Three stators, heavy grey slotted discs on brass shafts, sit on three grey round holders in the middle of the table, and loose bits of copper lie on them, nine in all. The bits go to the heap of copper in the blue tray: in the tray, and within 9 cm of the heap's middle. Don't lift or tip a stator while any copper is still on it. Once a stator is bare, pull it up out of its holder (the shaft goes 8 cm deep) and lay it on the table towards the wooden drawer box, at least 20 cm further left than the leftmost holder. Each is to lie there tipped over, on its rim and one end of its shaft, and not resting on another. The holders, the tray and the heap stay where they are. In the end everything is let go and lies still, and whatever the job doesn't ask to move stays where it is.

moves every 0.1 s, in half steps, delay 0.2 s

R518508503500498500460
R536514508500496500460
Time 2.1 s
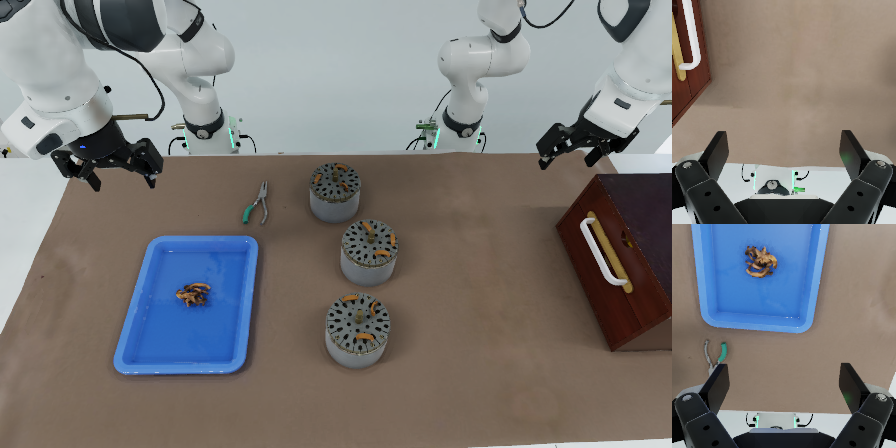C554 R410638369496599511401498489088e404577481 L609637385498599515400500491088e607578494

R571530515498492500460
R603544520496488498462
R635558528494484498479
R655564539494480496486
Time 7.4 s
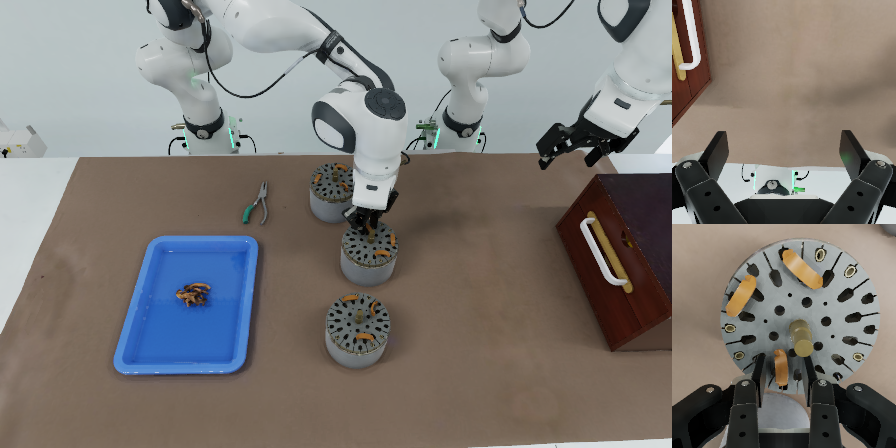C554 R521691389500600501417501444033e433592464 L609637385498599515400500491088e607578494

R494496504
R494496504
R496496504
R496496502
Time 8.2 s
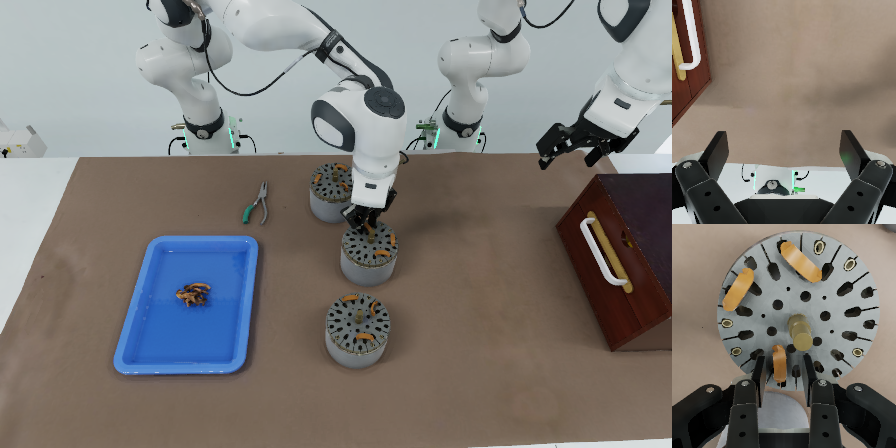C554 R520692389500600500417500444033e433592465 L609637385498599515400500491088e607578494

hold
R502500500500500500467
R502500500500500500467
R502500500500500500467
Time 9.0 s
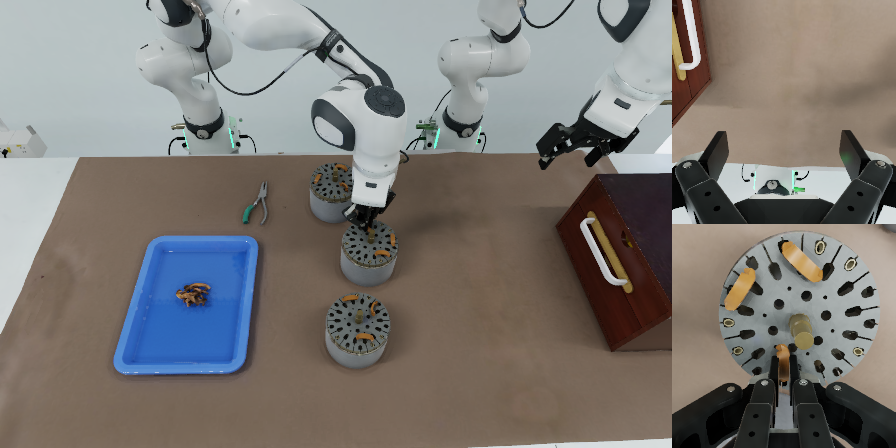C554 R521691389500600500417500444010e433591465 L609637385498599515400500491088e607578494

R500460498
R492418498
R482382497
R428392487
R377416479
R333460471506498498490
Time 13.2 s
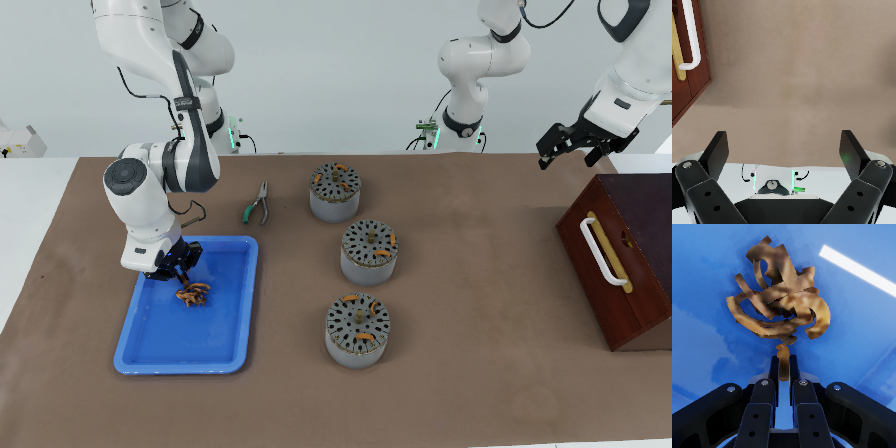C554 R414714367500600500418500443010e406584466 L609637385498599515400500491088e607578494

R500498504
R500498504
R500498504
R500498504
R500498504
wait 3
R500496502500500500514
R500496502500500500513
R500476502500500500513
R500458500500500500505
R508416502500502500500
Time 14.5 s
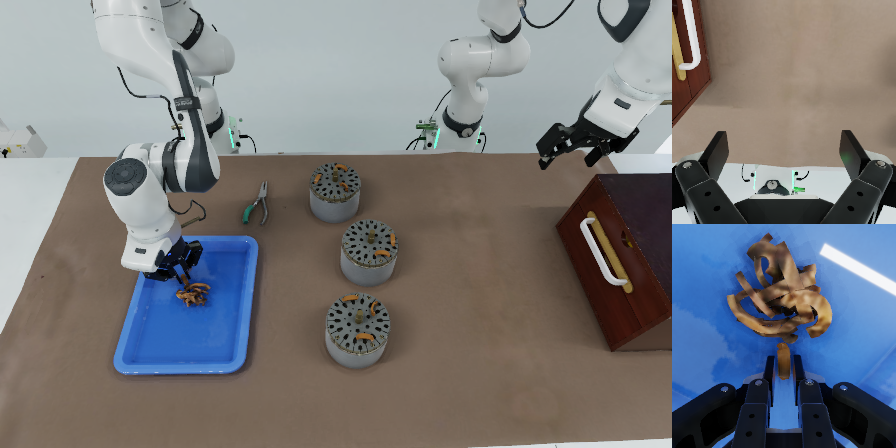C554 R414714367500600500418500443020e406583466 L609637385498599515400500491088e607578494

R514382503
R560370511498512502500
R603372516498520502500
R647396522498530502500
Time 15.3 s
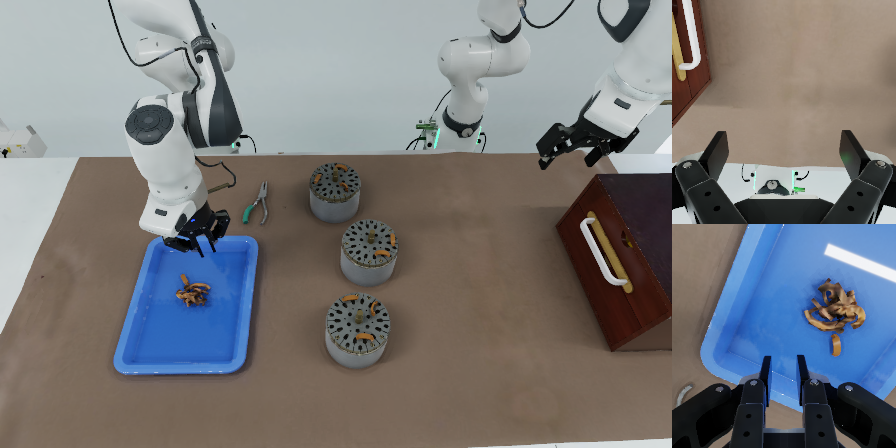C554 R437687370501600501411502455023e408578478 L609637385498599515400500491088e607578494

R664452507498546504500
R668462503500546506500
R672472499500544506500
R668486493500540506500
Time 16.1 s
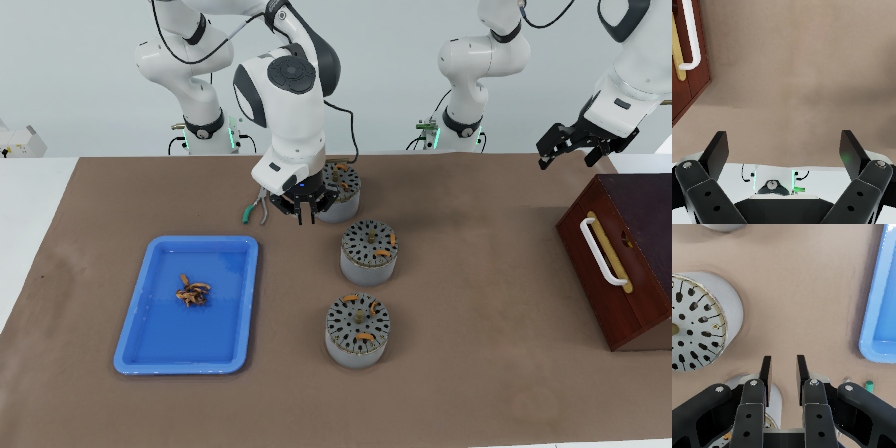C554 R490672379503600502400503494023e420582474 L609637385498599515400500491088e607578494

R563512479496512506500
R535512477496508506500
R517510481496506506500
R507510482496506506500
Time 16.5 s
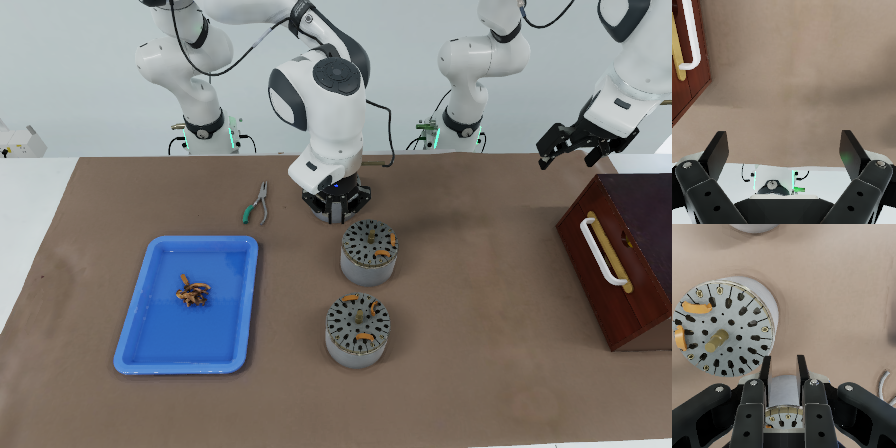C554 R504672379503600502400503501023e425586469 L609637385498599515400500491088e607578494

R503510484496506508500
R503510484496504508500
R503512484496504508500
R505512488496504504500
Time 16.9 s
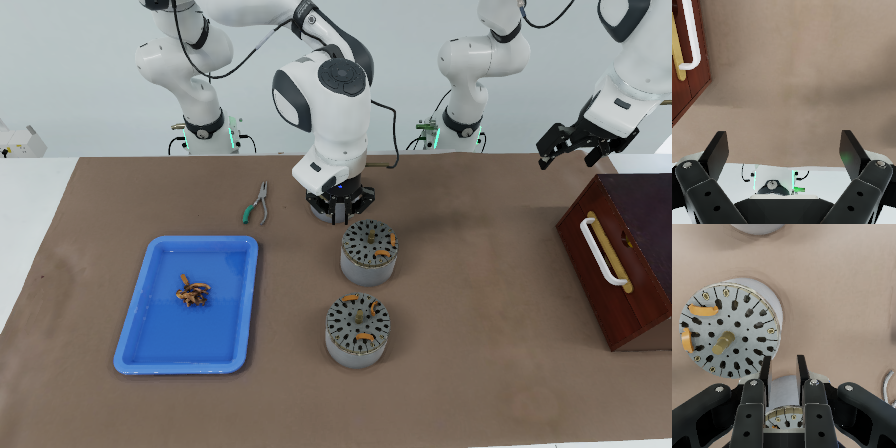C554 R505672379502600502400502502023e426587468 L609637385498599515400500491088e607578494

R504510492
R502506494
R500500494
R498496496
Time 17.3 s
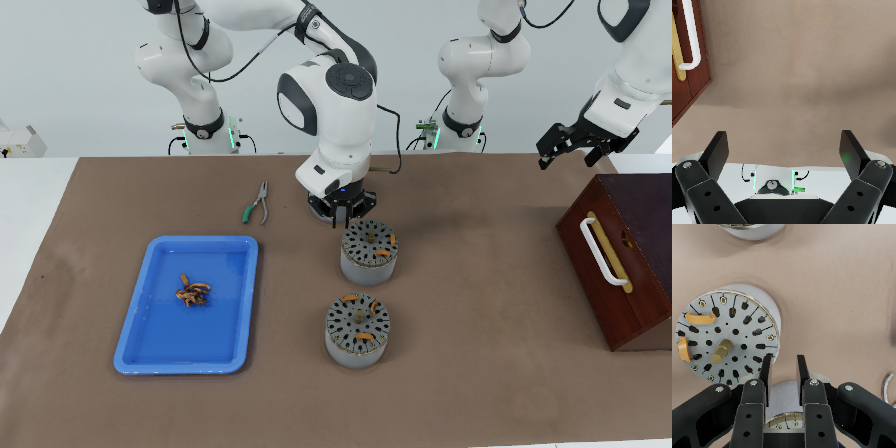C554 R505674378500600501400500504023e427588467 L609637385498599515400500491088e607578494

R498496498
hold
hold
hold
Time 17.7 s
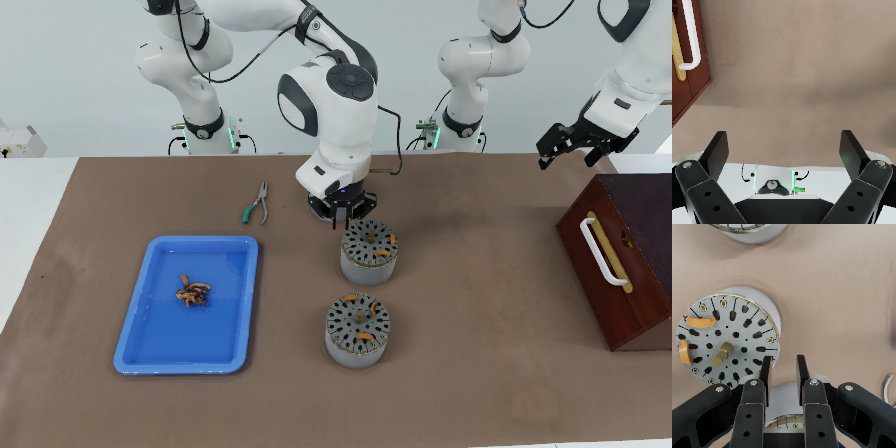C554 R505673377500600501400500505023e428588466 L609637385498599515400500491088e607578494

hold
R498500504
R498500504
R518502507500498500506
R538502510500498500506
R578506513500500500506
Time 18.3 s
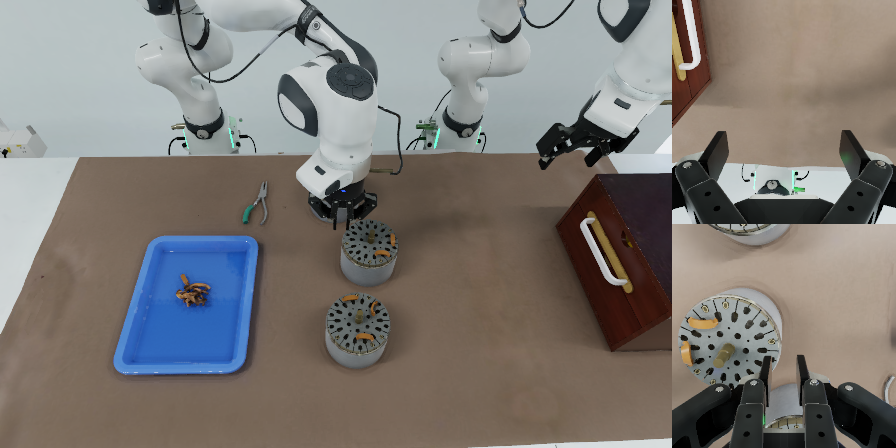C554 R506673377500600500400500504023e428588466 L609637385498599515400500491088e607578494

R612508513
R634514510
R642520506
R618544501
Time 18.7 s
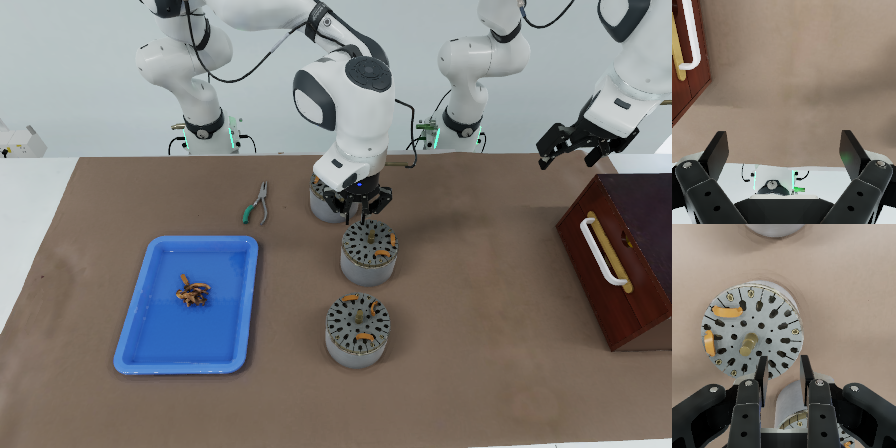C554 R515673380501600499400501504029e431590466 L609637385498599515400500491088e607578494

R594562494
R555576488
R527578487
R513564487
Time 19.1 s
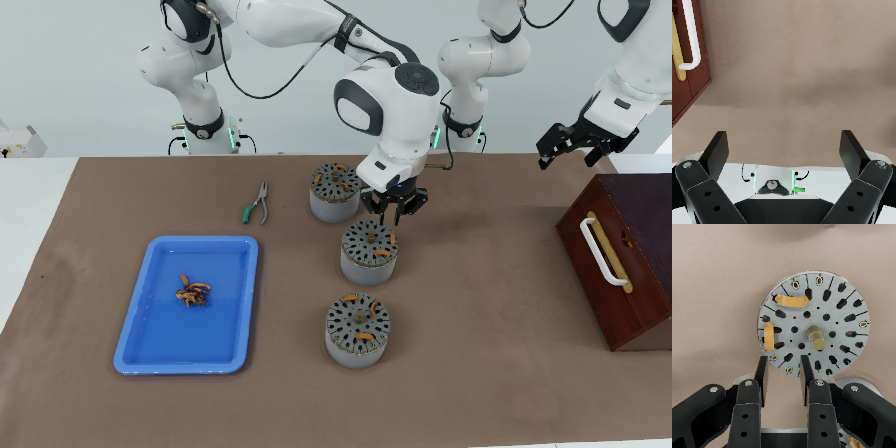C554 R532679382500600499400501503029e441598461 L609637385498599515400500491088e607578494

R506552488
R504536492
R500530494
R498520494
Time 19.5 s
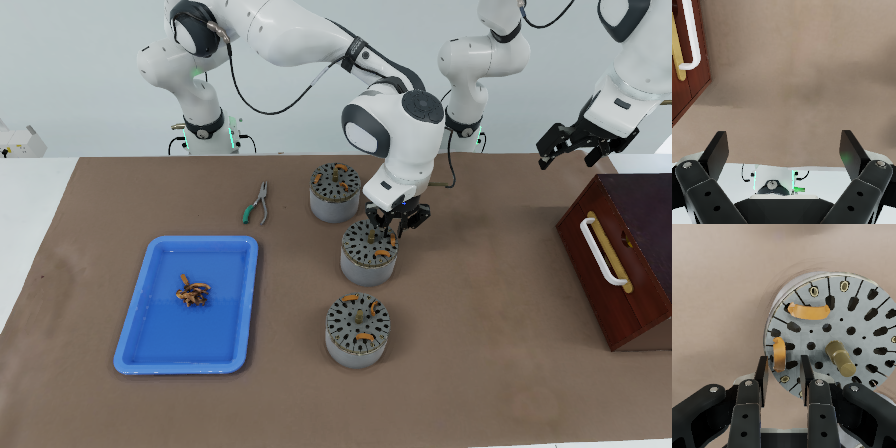C554 R535688382500600500400500504029e444603459 L609637385498599515400500491088e607578494

R498514496
R498510496
R498510496
R498510496
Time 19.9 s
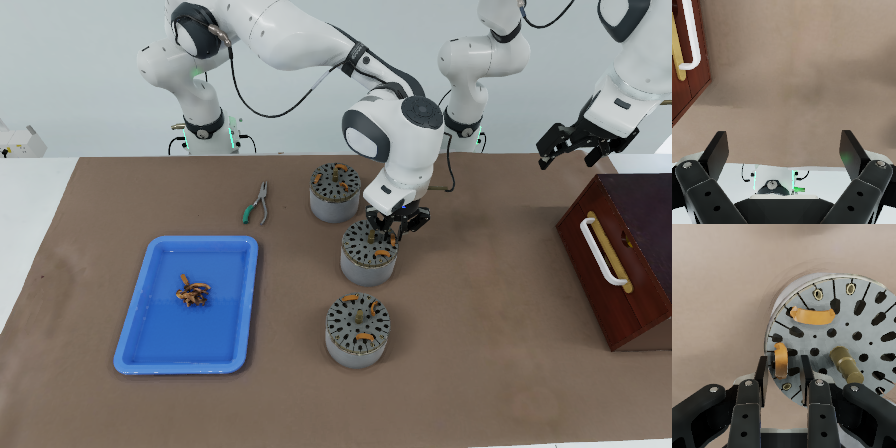C554 R535690381500600500400500504029e444604458 L609637385498599515400500491088e607578494

R498510496
R498508496
R498506498
hold
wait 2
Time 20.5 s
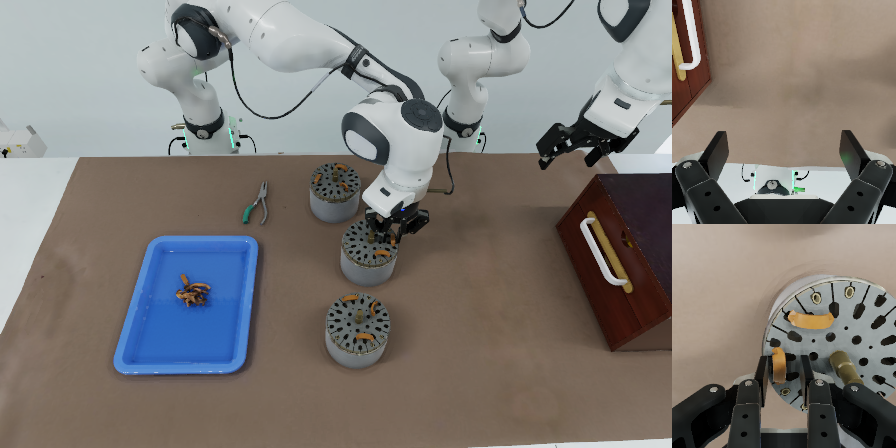C554 R535691381500600500400500504029e444604458 L609637385498599515400500491088e607578494

hold
R502500502500498500471
R500500500500498500471
R500500500500500500472
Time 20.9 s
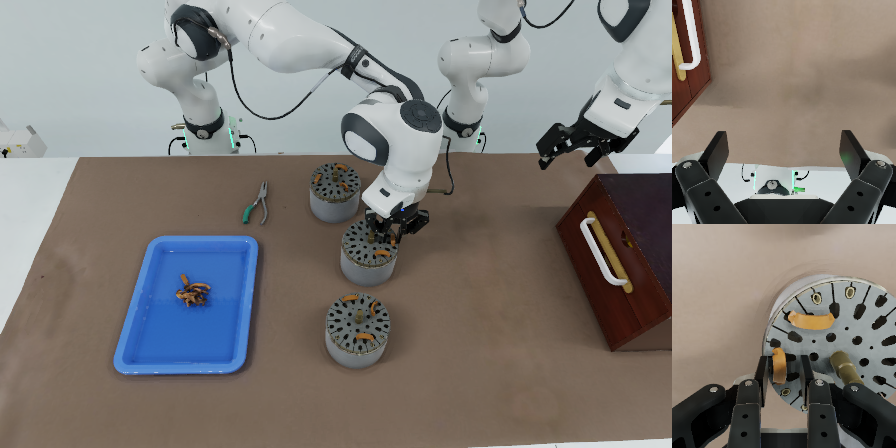C554 R535691381500600500400500504029e444604457 L609637385498599515400500491088e607578494

R500500500500500500488
R500500500500500500490
R500500500500500500490
R500480500500500500490
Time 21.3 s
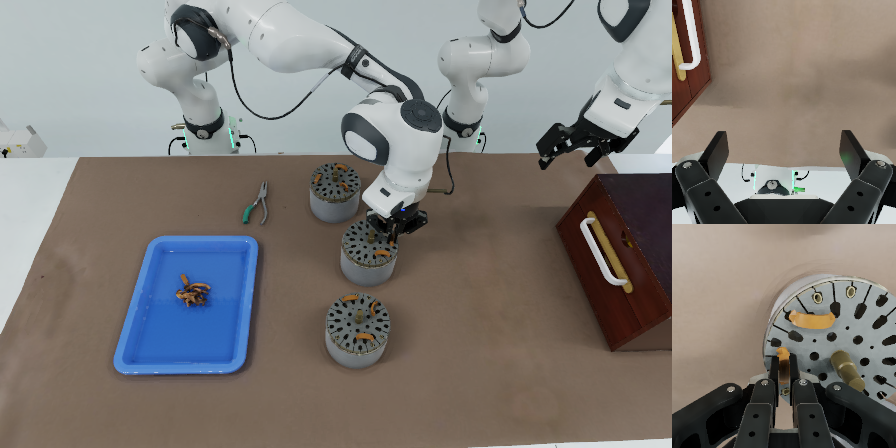C554 R535691381500600500400500504010e444604457 L609637385498599515400500491088e607578494

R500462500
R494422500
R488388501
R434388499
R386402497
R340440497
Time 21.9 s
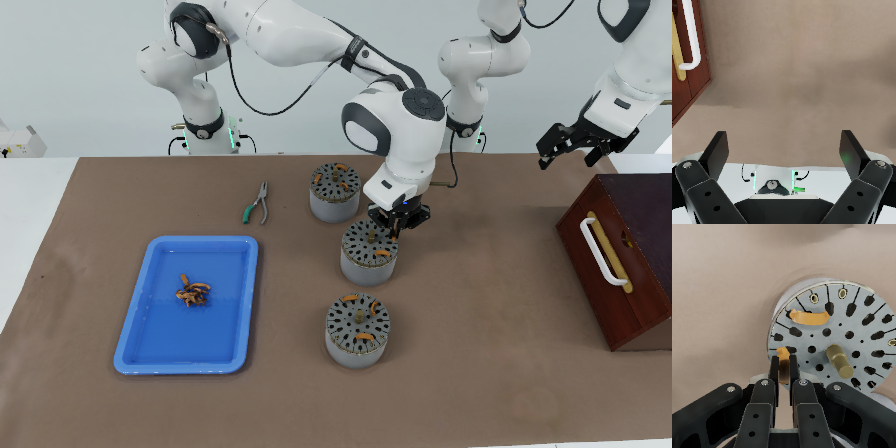C554 R535683380501600499400501505010e443602458 L609637385498599515400500491088e607578494

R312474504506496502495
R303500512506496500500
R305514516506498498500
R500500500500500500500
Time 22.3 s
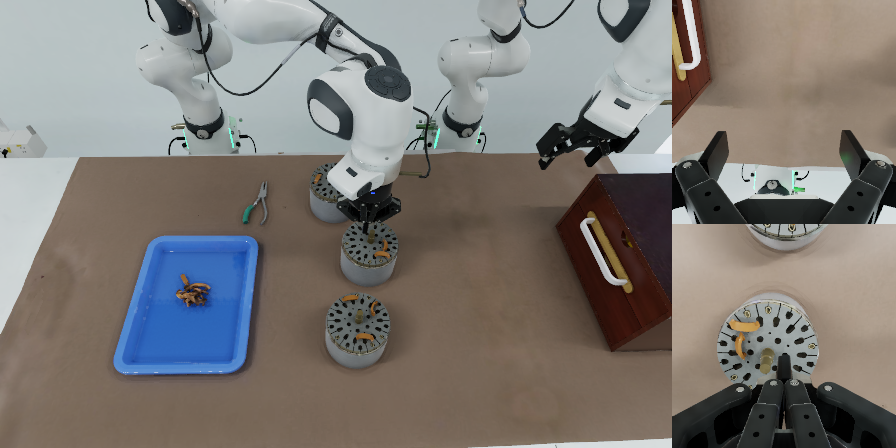C554 R514674375499600498400499505000e433594462 L609637385498599515400500491088e607578494

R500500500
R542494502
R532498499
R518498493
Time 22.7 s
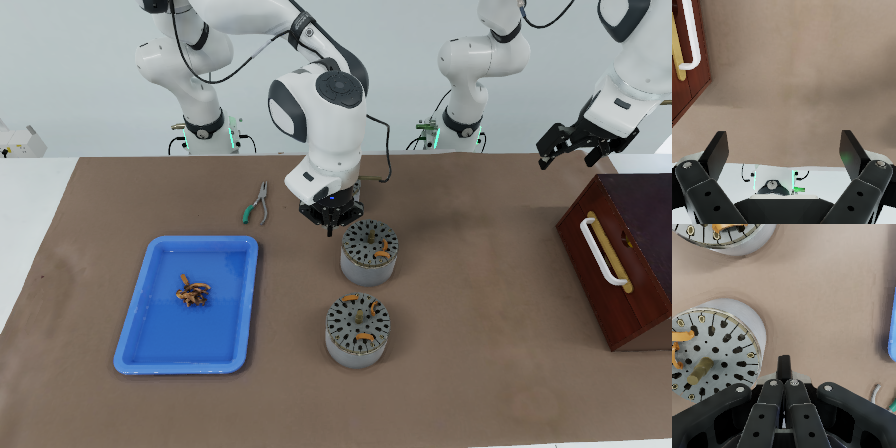C554 R501676374498600499400498504000e426588466 L609637385498599515400500491088e607578494

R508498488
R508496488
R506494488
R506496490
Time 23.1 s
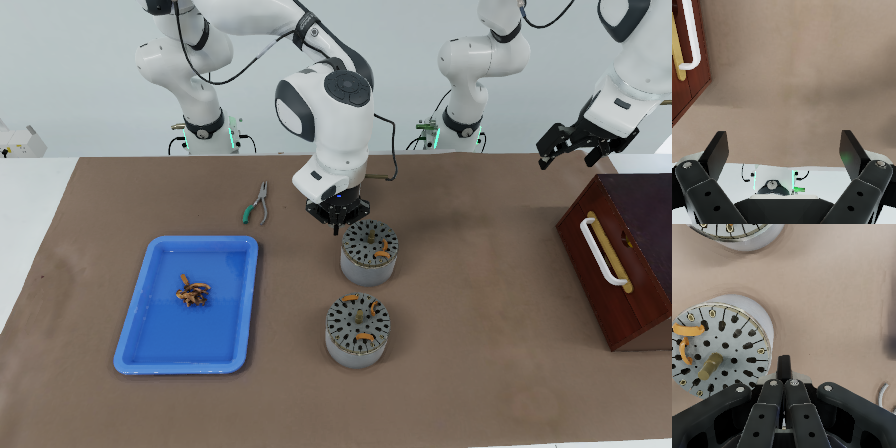C554 R503676375498600499400498504000e427588466 L609637385498599515400500491088e607578494

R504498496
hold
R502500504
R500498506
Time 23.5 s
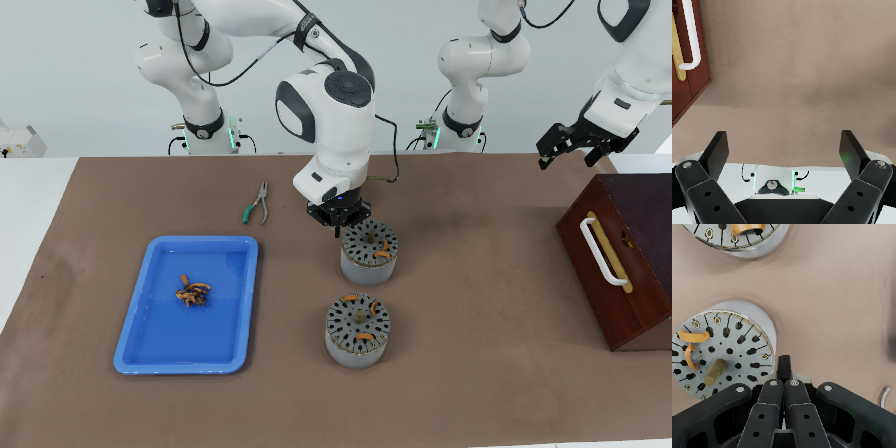C554 R504676373498600498400499505000e428589465 L609637385498599515400500491088e607578494

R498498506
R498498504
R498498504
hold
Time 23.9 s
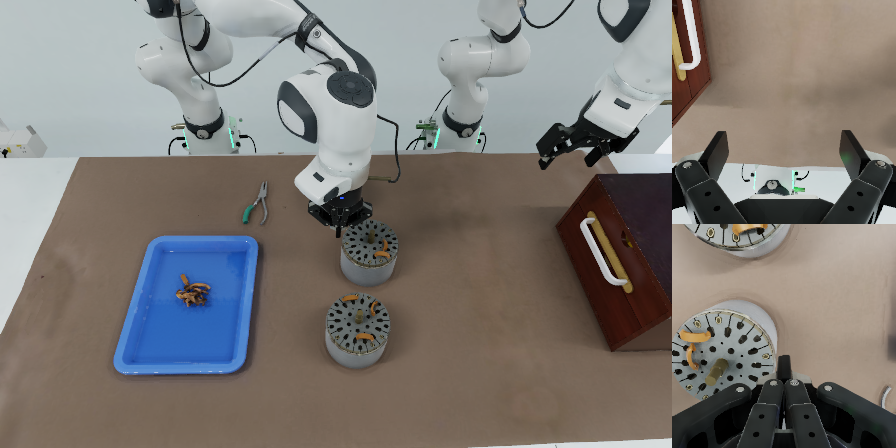C554 R504676373498600498400498505000e428589465 L609637385498599515400500491088e607578494

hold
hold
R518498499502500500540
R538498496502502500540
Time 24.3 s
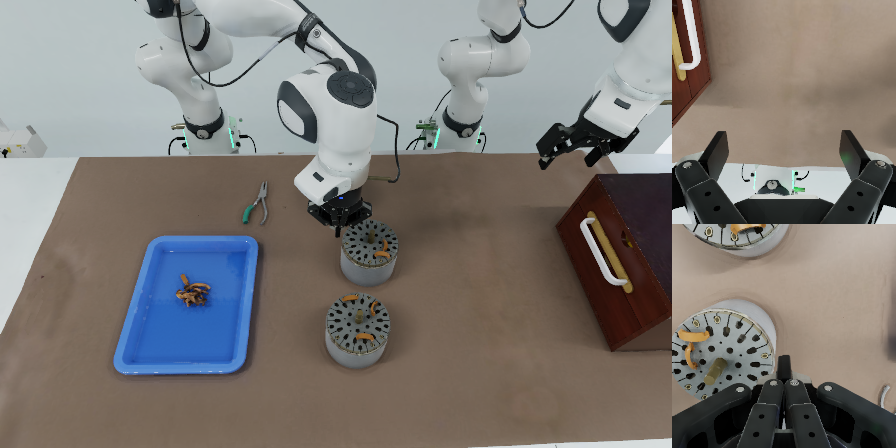C554 R504676373498600498400498505000e429589465 L609637385498599515400500491088e607578494

R575500489504506498540
R607504480504508498535
R623514473504508498522
R629522467504508498509
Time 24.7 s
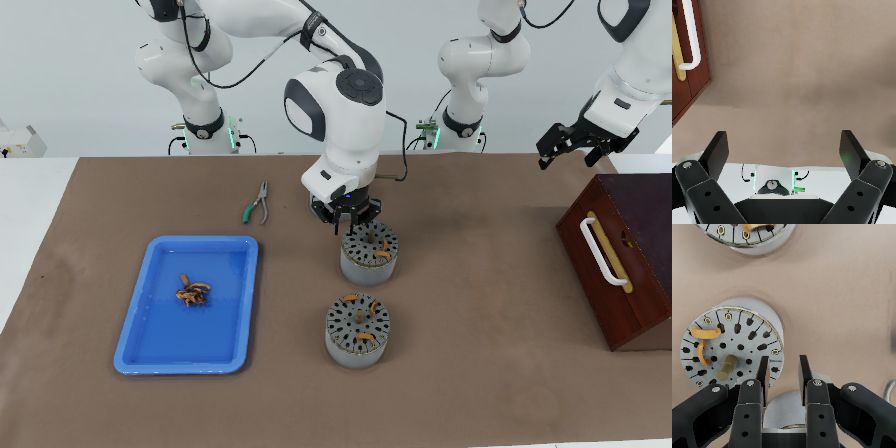C554 R509674374498600499400498506033e431592463 L609637385498599515400500491088e607578494

R602548466502508498500
R571568467
R535578471
R513572477
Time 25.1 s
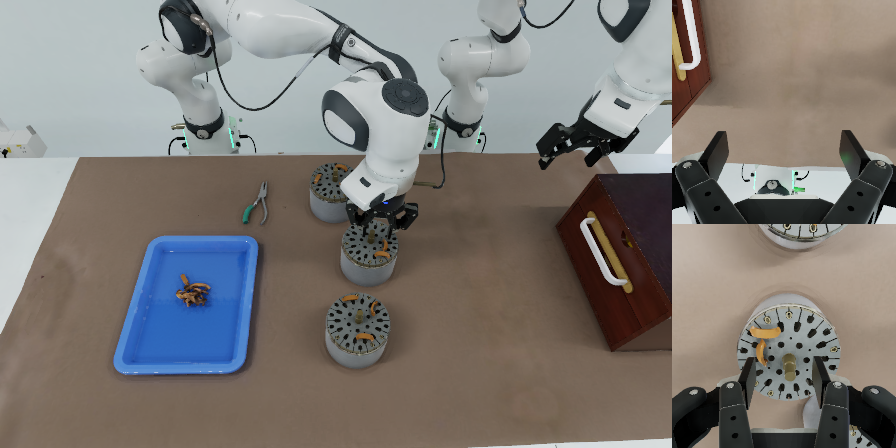C554 R526677373499600502401499510049e441602456 L609637385498599515400500491088e607578494

R505556480
R501542484
R501530488494500500500
R498526490494500500500
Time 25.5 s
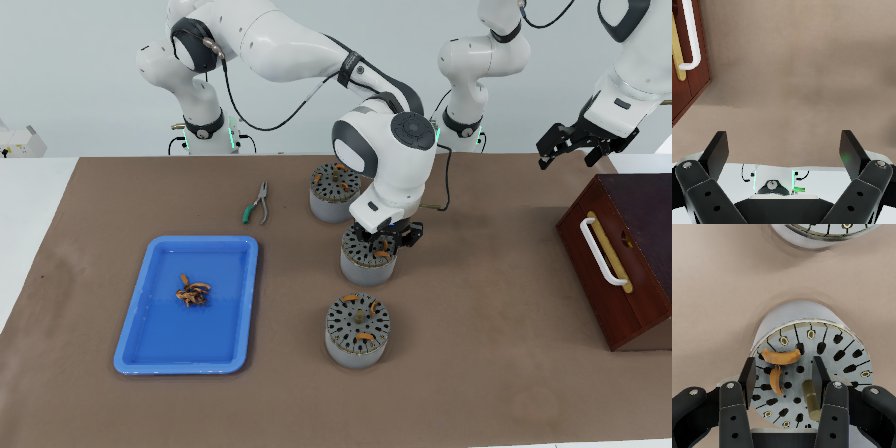C554 R529688371499600504401499511049e444609453 L609637385498599515400500491088e607578494

R496518492494500500500
R496514492494500500500
R496510492
R496508492
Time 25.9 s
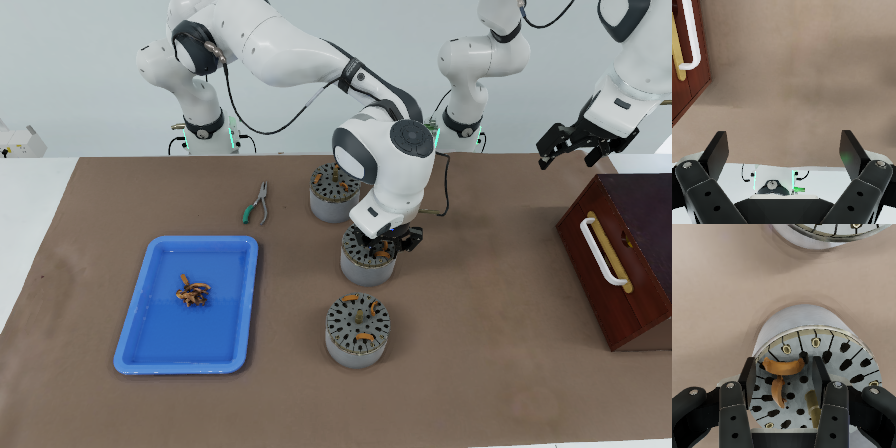C554 R529691370499600504401499512049e445610452 L609637385498599515400500491088e607578494

R496508492
R496508492
R494506494
R494502496
